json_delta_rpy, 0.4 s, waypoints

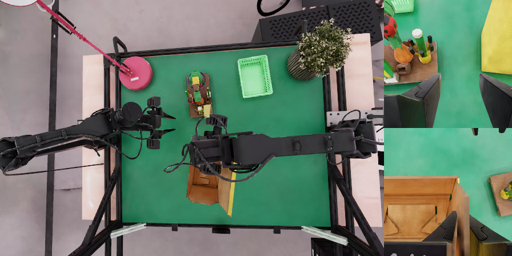R -19 40 183, 7 43 -90, 99 -15 0, 2. L 49 162 131, -3 -78 -63, -100 3 0, 35. Camera 0 1 854, 4 12 -99, -2 -99 -12

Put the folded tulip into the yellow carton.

{"right": {"position": {"x": 0.0, "y": -0.6, "z": -2.2}, "rotation": {"roll": -0.7, "pitch": -0.2, "yaw": -0.1}, "grip": 0.00}, "left": {"position": {"x": 74.5, "y": -27.8, "z": 44.7}, "rotation": {"roll": 4.5, "pitch": -0.4, "yaw": 4.1}}}
